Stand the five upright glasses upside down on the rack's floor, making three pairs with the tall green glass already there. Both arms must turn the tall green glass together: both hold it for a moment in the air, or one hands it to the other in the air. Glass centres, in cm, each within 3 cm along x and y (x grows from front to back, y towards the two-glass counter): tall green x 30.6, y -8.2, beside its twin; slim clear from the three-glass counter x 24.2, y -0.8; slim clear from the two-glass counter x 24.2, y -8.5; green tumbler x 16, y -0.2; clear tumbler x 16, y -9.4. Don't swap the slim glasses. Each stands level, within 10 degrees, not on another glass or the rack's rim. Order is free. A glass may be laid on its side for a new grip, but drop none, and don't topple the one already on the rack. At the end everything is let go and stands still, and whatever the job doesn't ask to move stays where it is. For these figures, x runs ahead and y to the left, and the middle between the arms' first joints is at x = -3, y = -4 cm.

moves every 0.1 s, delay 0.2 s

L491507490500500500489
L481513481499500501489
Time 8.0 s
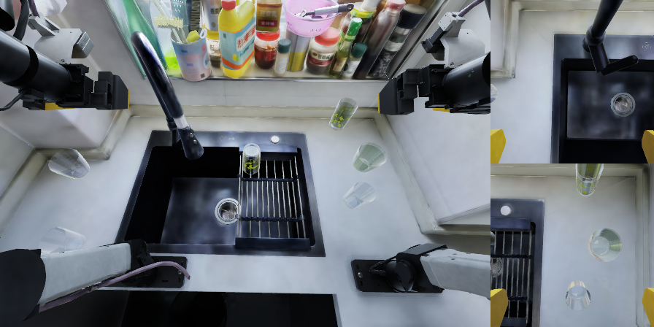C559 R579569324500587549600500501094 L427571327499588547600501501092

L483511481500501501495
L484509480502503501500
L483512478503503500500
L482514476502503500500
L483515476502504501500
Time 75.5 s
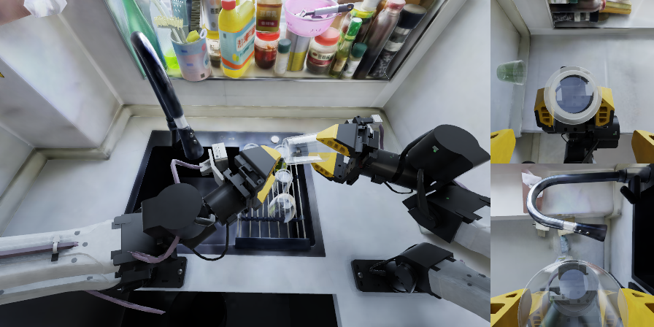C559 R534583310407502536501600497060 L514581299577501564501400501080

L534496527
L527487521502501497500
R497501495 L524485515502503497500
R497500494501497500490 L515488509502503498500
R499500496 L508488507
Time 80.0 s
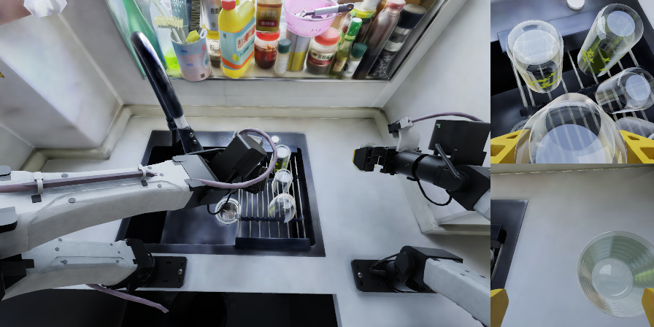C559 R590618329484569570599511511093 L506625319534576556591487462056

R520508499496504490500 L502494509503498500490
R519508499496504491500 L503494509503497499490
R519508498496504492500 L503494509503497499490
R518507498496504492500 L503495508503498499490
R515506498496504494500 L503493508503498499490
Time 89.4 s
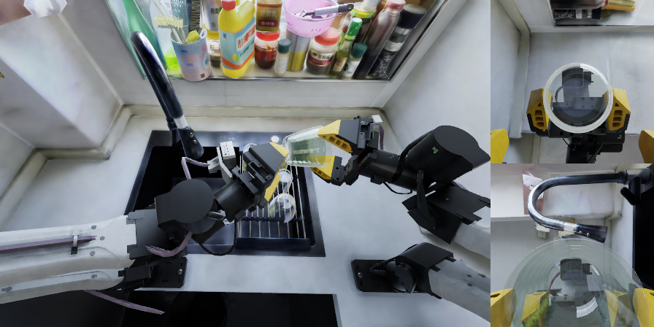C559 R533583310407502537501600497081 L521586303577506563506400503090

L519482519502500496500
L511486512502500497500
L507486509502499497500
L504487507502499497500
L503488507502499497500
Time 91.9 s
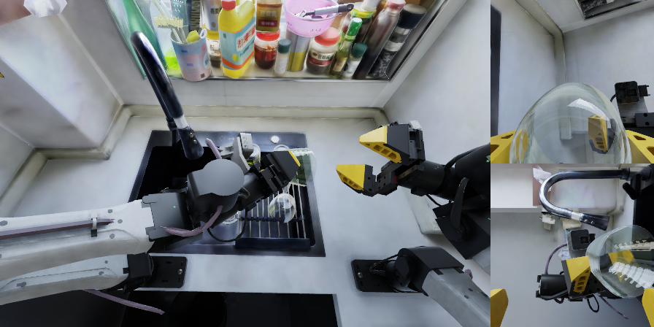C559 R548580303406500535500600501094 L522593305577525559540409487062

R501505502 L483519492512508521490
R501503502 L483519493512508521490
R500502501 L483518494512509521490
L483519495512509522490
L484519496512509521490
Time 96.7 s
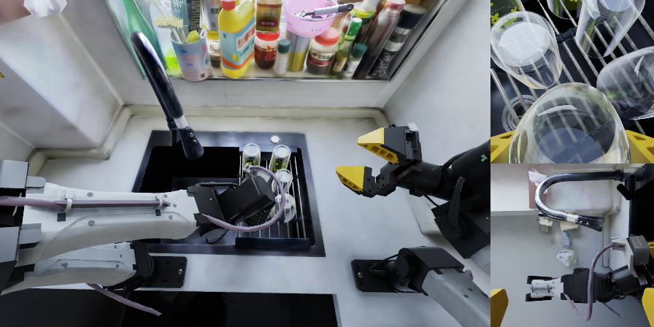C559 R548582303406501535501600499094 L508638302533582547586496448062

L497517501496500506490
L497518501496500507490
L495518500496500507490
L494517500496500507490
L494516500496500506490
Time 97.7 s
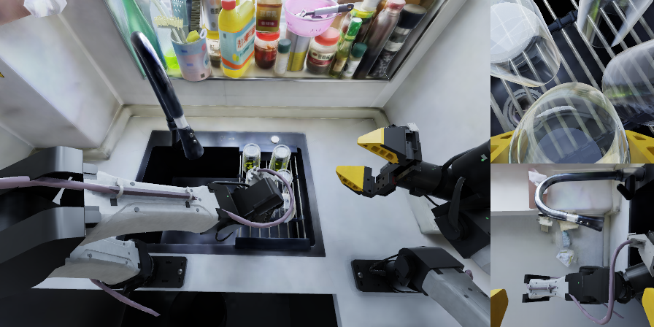C559 R548582303406501535501600499094 L509643302527585545586500448062

L494510499497500504490
L494510500497500503490
L495509499498501503490
L496506499
L497504498
L498503499
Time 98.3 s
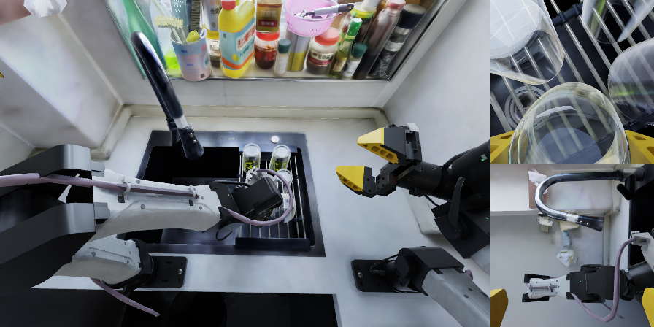C559 R548582303406501535501600499094 L508645303525586543586501448062

L498502499
L498502499
L498501499
L498501499
L498501499
L498501499
L498501499
L498501499
L498501499
L498501499
L498501499500499500515
L498500499500499500515
L499494500501500498511
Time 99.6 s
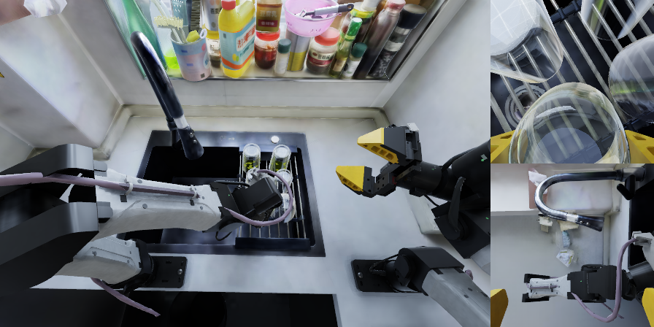C559 R548582303406501535501600499094 L508646302525587543585501448065

L499489500501500496500
L500475500504500492500
L502462501506500487500
L502452501508500484500
L501448501509500482500
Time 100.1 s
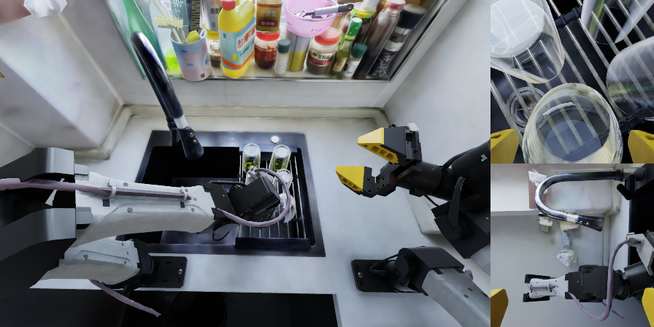C559 R548582303406501535501600499094 L508637302533582547585495448075

L501448500509500483500
L500450500508500483500
L500458500507500486500
L499467500506500489500
L499483500503500494500
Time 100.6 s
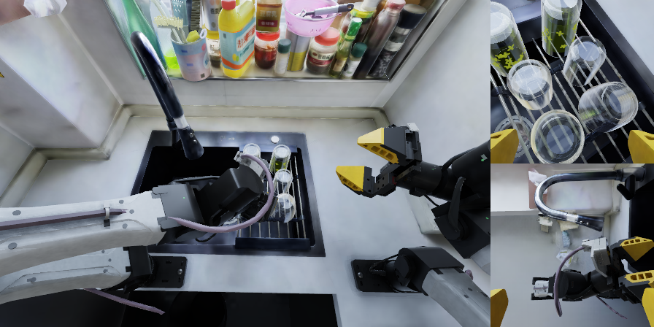C559 R548582303406501535501600499094 L509616303552565555582480446075

L499493500
hold
hold
hold
hold
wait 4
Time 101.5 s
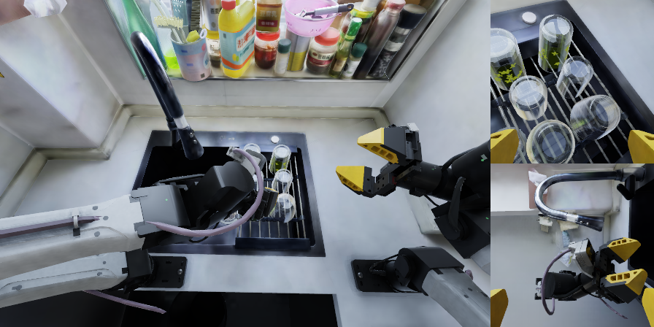C559 R548582303406501535501600499094 L509613303554562556581478446075

hold
hold
hold
hold
hold
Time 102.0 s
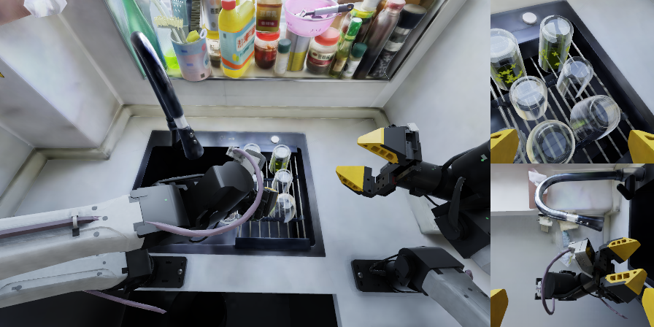C559 R548582303406501535501600499094 L509613303554562557581478446075

done
